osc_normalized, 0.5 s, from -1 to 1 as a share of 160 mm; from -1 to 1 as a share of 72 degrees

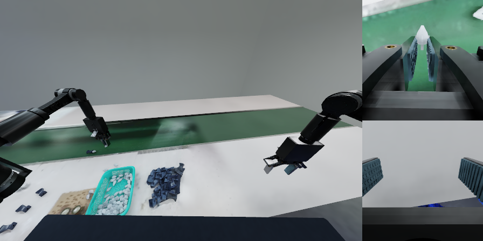R 377 -441 92, 2 1 -100, -4 -100 -1, 84. L 601 527 49, 0 0 -100, 7 100 0, 12. Base. Camera 100 1 560, 84 1 -54, 1 -100 -1

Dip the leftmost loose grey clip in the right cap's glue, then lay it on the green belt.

[0.000, 0.000, 0.000, 0.000, 0.000, 0.000, -1.00, 0.028, 0.022, -0.034, 0.007, 0.000, 0.042, 0.80, 0.000, 0.000, 0.000]
